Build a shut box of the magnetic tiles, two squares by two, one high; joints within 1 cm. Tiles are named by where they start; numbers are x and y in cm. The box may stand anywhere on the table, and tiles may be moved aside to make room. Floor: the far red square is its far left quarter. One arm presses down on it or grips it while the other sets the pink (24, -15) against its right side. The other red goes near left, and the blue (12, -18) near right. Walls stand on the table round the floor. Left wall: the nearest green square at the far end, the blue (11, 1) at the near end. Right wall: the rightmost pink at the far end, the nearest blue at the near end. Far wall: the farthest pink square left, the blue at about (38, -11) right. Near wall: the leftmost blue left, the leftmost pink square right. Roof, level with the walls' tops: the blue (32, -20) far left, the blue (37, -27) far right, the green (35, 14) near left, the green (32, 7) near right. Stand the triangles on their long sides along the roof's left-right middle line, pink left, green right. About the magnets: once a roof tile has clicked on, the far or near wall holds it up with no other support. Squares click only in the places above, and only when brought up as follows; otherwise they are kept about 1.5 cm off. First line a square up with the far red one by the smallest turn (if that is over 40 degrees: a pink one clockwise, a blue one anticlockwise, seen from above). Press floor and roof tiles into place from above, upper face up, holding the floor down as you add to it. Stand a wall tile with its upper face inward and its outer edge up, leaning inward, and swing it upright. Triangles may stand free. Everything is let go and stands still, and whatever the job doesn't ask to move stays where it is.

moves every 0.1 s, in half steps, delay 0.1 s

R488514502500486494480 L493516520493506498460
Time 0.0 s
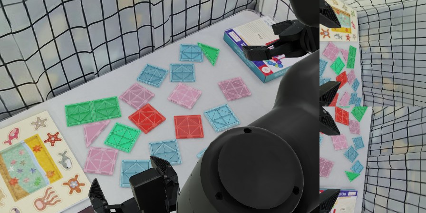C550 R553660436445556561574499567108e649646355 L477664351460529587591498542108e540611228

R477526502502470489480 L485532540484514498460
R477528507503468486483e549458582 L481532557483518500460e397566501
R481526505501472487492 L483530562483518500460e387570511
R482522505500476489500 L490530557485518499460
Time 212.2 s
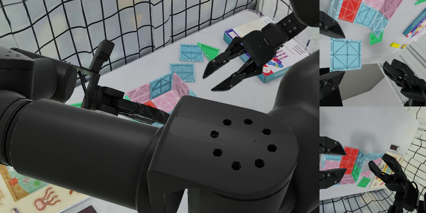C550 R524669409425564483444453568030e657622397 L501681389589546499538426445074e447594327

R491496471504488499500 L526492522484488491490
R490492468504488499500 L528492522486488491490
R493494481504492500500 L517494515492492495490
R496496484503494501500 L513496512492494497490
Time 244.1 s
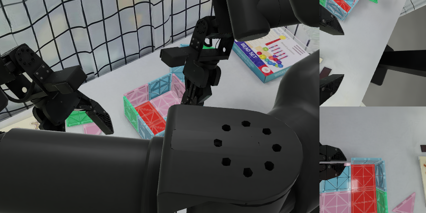C550 R514701405476592469447515583006e607620421 L468674362558577472456500410087e440590311

R510502488516500509495
R510502488520500514495
R511502489514500509495
R509502495503500501495
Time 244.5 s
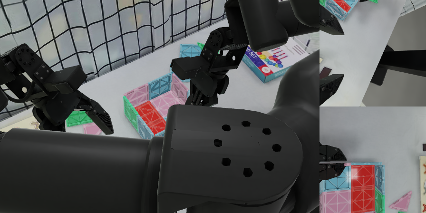C550 R515701404468593480446500584006e612623419 L468674362558577472456500410087e440590311

R504500500496500495495
hold
hold
hold
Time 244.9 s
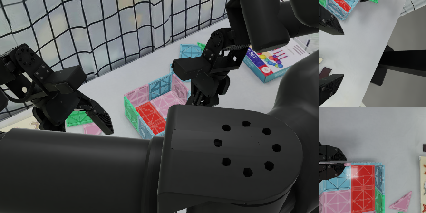C550 R515701403469593480446500584006e613623419 L468674362558577472456500410087e440590311

hold
hold
hold
R502502499500500500517 L495508515497484503500
R502502499500500500517 L489514528494470507500
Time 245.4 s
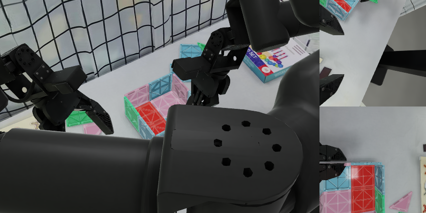C550 R515701403469593480446501584006e613623419 L468674362558577472456500410087e440590311

R508480505499504503514 L484518532493464509500
R512458510500508504505 L485518534493464509500
R513446527501520513500 L485516534492464507500
R514450535500528517500 L488516535492464507500
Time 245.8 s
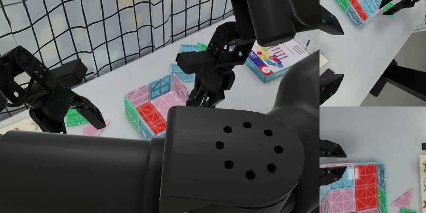C550 R517698404469593480449501586021e615622420 L465677368559579482479494402087e440588309

R520462546500534517500 L485518534493464509500
R517468549500534517500 L487518533493466509500
R517476556500534517500 L487518533494464507500e498504490
R518480557500532517500 L487516533494464507500e498506490
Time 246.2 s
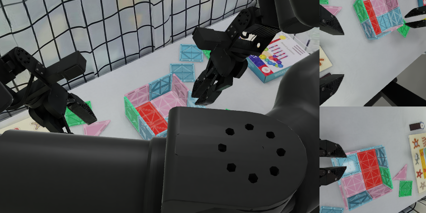C550 R521689415453588491472495596021e628625414 L461681377556582495509488401087e440587308

R518482557500534517500 L488516535494464507500
R518482557500534517500 L490516536494464507500
R518484557498534518500e542508471 L488516537493464509500
R519484559500534517500e538506470 L488516537493466509500
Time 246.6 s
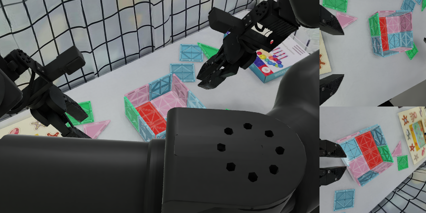C550 R524686426442582503496493600021e637629407 L458686383552585506536484408087e439587307

R521486567501534515500 L488514537494466507500
R519486561500534517500 L488516535494466507500
R517484562498534518500 L488518537493466509500
R519486561498534518500 L492518535492466507500
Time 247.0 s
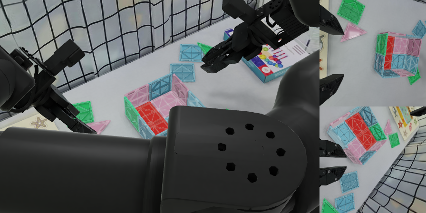C550 R527683439436574518520494598021e643631401 L454689391544589514559483421087e440586310

R518484564500536517500 L492516535492464507500e506516521
R519486559499536515500 L488518535493464509500e507520523
R516486554499532515500 L493518537494464507500
R516486552499528515500 L490518536494466507500
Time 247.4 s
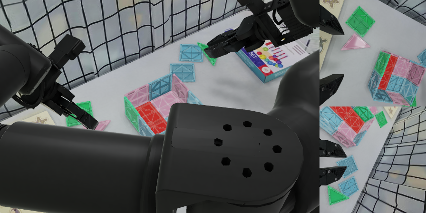C550 R530680449434568532541497591021e644636394 L452692397534592519577484438087e441588314

R511494530501516508500 L488518535494466507500
R504498511501506502500 L488518537494464507500
L488520537492464507500
R499496503 L488520537492464507500
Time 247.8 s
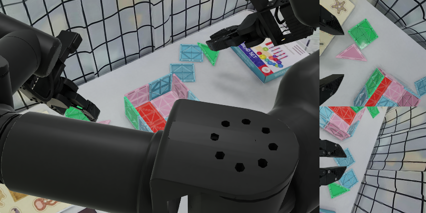C550 R532679455435565540552500585021e643639390 L448696405522595522592487464087e444592322

R500494504 L488518537494464507500
R500494504 L488520535494464507500
R499494503 L490520534494464507500
R499496503 L491520533494464507500
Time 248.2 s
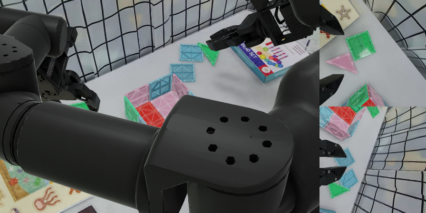C550 R532679456435564540552500585021e643639390 L445700412510597522599492489087e450596331

L495512521495478504500
L498512518496482501500
L494514517495478504500
L496516519495478504500
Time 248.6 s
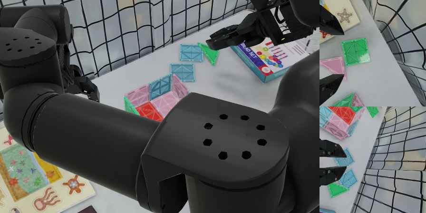C550 R532679456435564540552500585021e643639390 L443702416504598521600495505087e455599338

L501512513498486501500
L500512506498490501500
L501514502498492501500
L506516504498492501500
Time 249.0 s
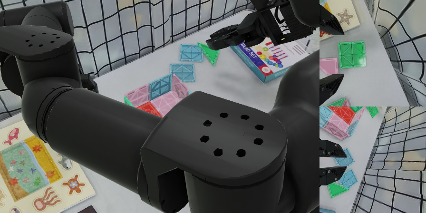C550 R532678456435564540552500585021e643639390 L441705419498598519598498517087e460602343

L501516504498490501500
L504514505498490501500
L503512503498494501500
L505506502
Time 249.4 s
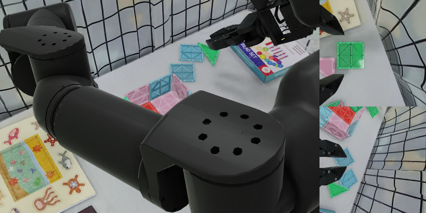C550 R532678456435564540552500585021e643639390 L441707419496598517597500523087e463603346

L503504501
Le499510496
Le498510494
L511502500
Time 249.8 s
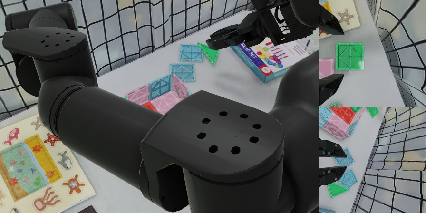C550 R532678456435564540552500585021e643639390 L441708420495598517597501523087e464604347

L504502499
L497500499
hold
hold
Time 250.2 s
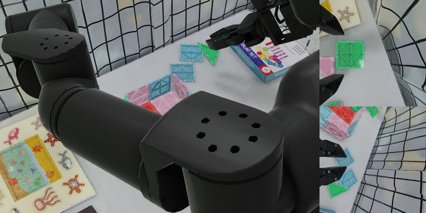C550 R532678456435564540552500585021e643639390 L441708420496599517597500524087e465605347

hold
hold
hold
hold
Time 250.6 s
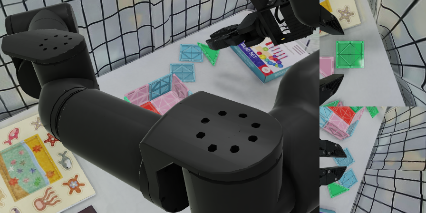C550 R532678456435564540552500585021e643639390 L442708420496599517597500524087e465605347

L500516500
L498528501
L500534500
L500528500500498500500
L499514498
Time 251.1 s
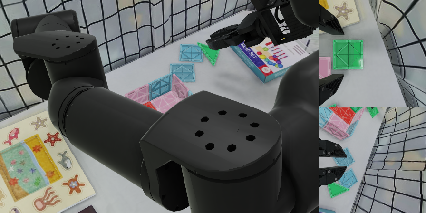C550 R532678456435564540552500585021e643639390 L441713420497599517597499524087e468607349

L499512498
L498512501
L500516500
L500516500
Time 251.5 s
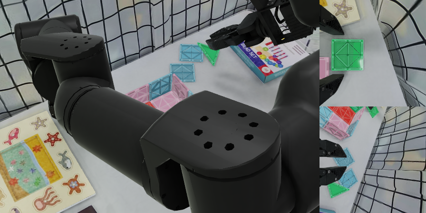C550 R532678456435564540552500585021e643639390 L441716420497598517597499525087e470609350

L500516500
L498512501
L498506501
hold
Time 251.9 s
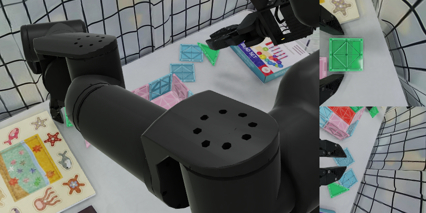C550 R532678456435564540552500585021e643639390 L441718420497599517597499525087e474610352

L500500500501500502479
L501500502501500502479
L503500501501500497482e503502501
L501500502500500500492
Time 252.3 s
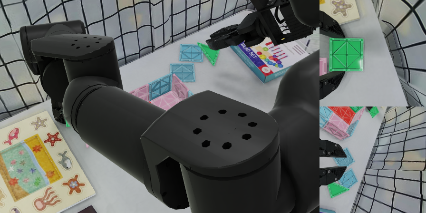C550 R532678456435564540552500585021e643639390 L441718419496598517597500525074e473610351

L500500500500498500492
L502500499500500500492
hold
hold
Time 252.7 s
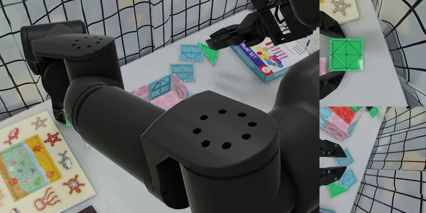C550 R532678456435564540552500585021e643639390 L441718420496598517597500525074e473610351

hold
hold
L498474501
L498448501
L514414503506494500490
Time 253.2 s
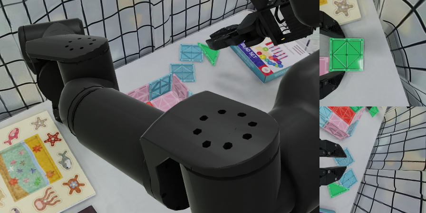C550 R532678456435564540552500585021e643639390 L441716419496599516597500525074e469609349

L532400500510490498490
L554422494511490496490
L567452489509492496490
L575472484507494495490
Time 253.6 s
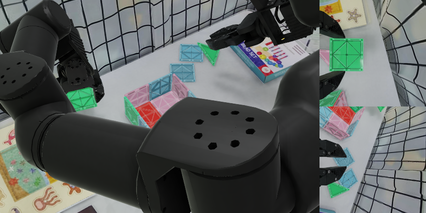C550 R532678456435564540552500585021e643639390 L445700418494598520595500532074e456607337

L543484490503496497490e493530466
L545490489504496499490e499534468
L561490485506492498490
L580490480507492495490
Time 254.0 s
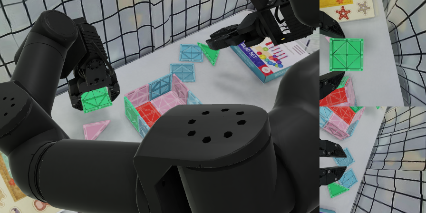C550 R532678456435564540552500585021e643639390 L458696415494597523593497536074e453614327

L548494486504496499490
L548494486504496499490
L558488484506492498490
L578490479505492496490
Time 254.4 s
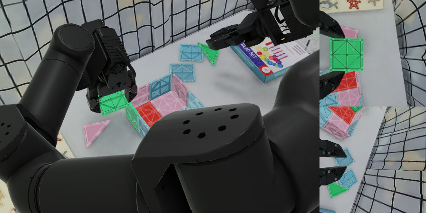C550 R532678456435564540552500585021e643639390 L469694412493596526591495541074e453619321

L550494485504494499490
L549492488504496499490
L556488483506492500490
L576488479506492498490
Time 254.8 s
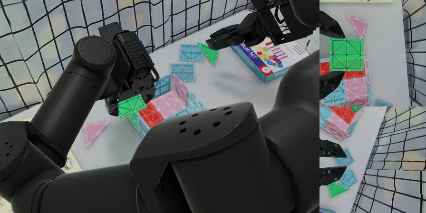C550 R532678456435564540552500585021e643639390 L480692409492596529589493546074e454624316

L549496483
L543496488504496499490e500502494
L539494489504494499490e498498494
L544496485504498499490
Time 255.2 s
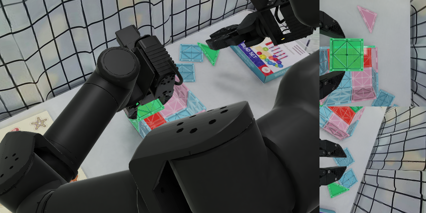C550 R532678456435564540552500585021e643639390 L490691406492595531586491550074e456627314

L534496489
L530500489502498499490
L518500495
L513508495e491486505
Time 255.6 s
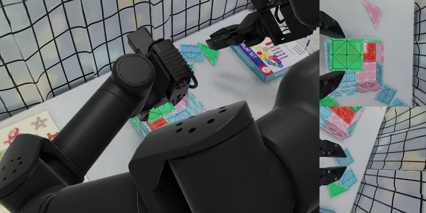C550 R532678456435564540552500585021e643639390 L496691404492594533585490551074e456628313

L507512497e488482509
L505512496501498502490
L506512498
L511514496
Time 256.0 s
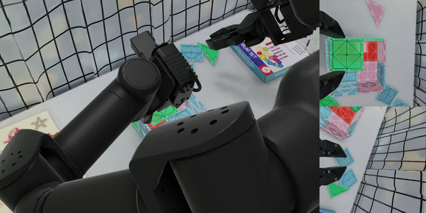C550 R532678456435564540552500585021e643639390 L497693404491594533585489552074e455627313

L511514496e496492506
L506508498e493488505
hold
hold
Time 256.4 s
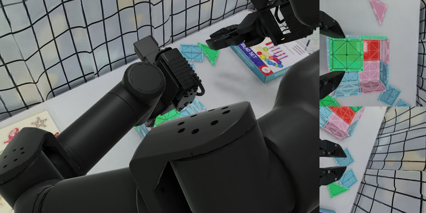C550 R532678456435564540552500585021e643639390 L499695404491594533585489552074e455627314

hold
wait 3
L501510497
L501518497499498498490
L500518496
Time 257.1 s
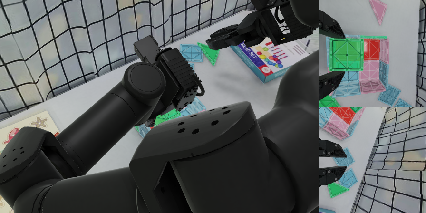C550 R532678456435564540552500585021e643639390 L499695403492594533585489552074e455626314

L499514498
L500514500
L500510496e493490505
L501506491e490486502
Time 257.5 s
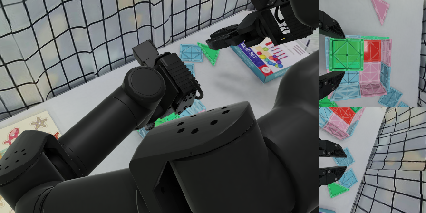C550 R532678456435564540552500585021e643639390 L499698403492594533584489553074e456627314

L499506487496500506490
L498506488494498511490
L502508493492498512490
L499508498492498512490
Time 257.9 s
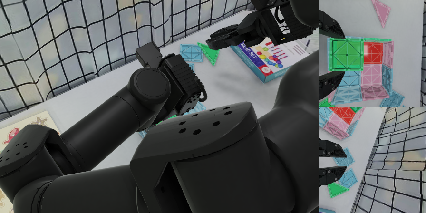C550 R532678456435564540552500585021e643639390 L499699402488594531584493554074e455626315

L500508500492500507490e503486529
L500506500494500500490e493478522
hold
hold
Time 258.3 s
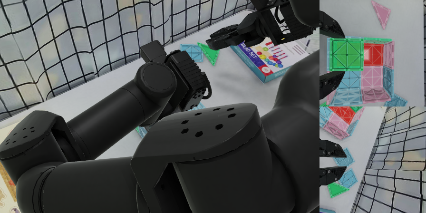C550 R532678456435564540552500585021e643639390 L499699401484595526584499555074e456624320

hold
hold
L500502500500500500514
L500502500500500500510
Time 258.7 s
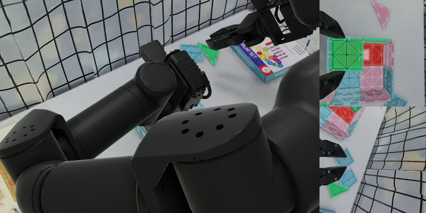C550 R532678456435564540552500585021e643639390 L499699402484595526584499555074e456624320

L499502498500500500508
hold
hold
hold
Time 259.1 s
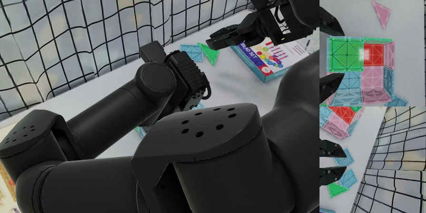C550 R532678456435564540552500585021e643639390 L498700401484595526584499555083e456624320

hold
L500488500
L500474500
L494474511500500500460
L489482521501500502460
L486488520501500502463e491470521
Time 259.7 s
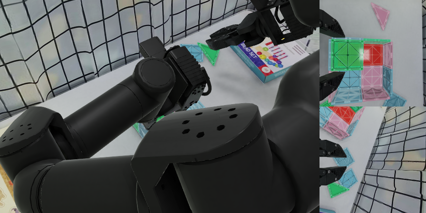C550 R532678456435564540552500585021e643639390 L498697402484595525584500554068e455622321

L494492513500500500481e489468517
L489492511501500502492
L491496510
L492494514
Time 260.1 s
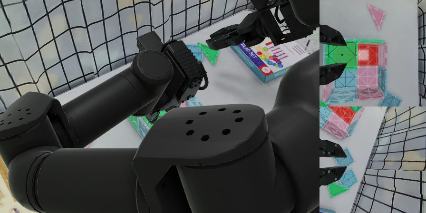C550 R532678456435564540552500585021e643639390 L497695404484595526584500555041e454618323

L492494514e495474515
L494492513e493472516
L492494507
L499498503
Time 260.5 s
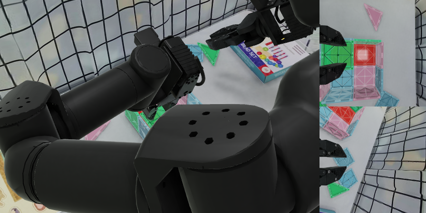C550 R532678456435564540552500585021e643639390 L495694406484595526584500555040e453615326

hold
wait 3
L498506501
L499512503
L500512500
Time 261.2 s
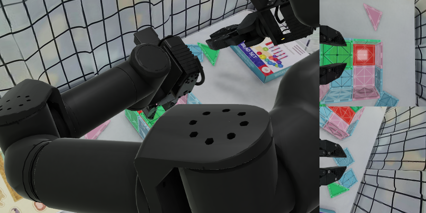C550 R532678456435564540552500585021e643639390 L495695407484595526584500555040e453614326

L503508497
L504506494e496486506
L504508494e496484506
L503506492
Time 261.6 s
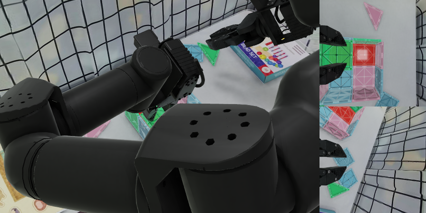C550 R532678456435564540552500585021e643639390 L495696407484595526583499555040e453614327

L505506492
L506506493
L504508494
L505508492e497488503
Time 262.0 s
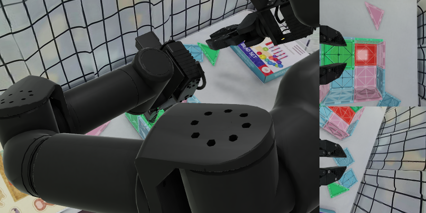C550 R532678456435564540552500585021e643639390 L496697406483595526584500555040e453613327

L505510490e496486506
L506510489
L500500500500500500500
hold
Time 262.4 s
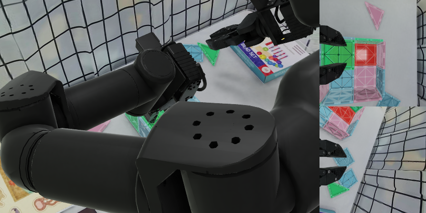C550 R532678456435564540552500585021e643639390 L496697406483595527583499555040e452611328

hold
hold
hold
R505508485500484496540 L494476500505504502500
R510516470503470490540 L486450503510508505500
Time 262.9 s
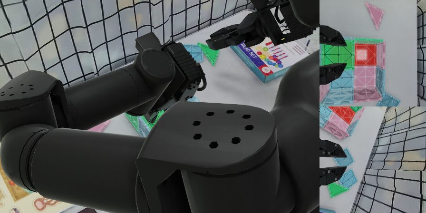C550 R532678455434564539550500586025e644638391 L496697406483595527584499555040e452611327

R515522473504470488540 L459448511517514506500
R513522472502474489539 L440460517520516507500
R510520477503478490527 L430472512519514510500
R509516479503476492517 L434476512519514510500
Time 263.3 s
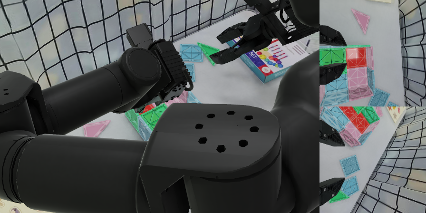C550 R534681450432568527532495595077e650630396 L487688408482590540589497546040e447605320

R510518477503476490506 L430480512520516507500
R514518480503478490500 L430482512520516507500
R510516477503476490500 L427482511519514510500
R511518479503476490500 L429482510519514510500
